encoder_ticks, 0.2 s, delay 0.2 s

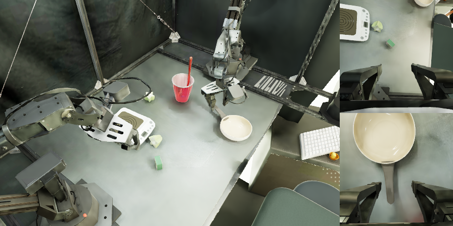R joints 17 1 33 8 50 -52, -119 -157 74, -15 8 -99, 43 90 0, 53. L joints -22 -52 43 4 70 -31, -60 281 241, -15 -48 -86, -96 -13 24, 54. Camera -383 514 751, 42 -55 -72, -79 -61 0
2239,2062,2423,2142,2621,1458,53,1795,1461,2536,2092,2847,1699,54

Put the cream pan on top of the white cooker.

2258,2057,2445,2154,2593,1432,54,1795,1461,2536,2092,2847,1699,54
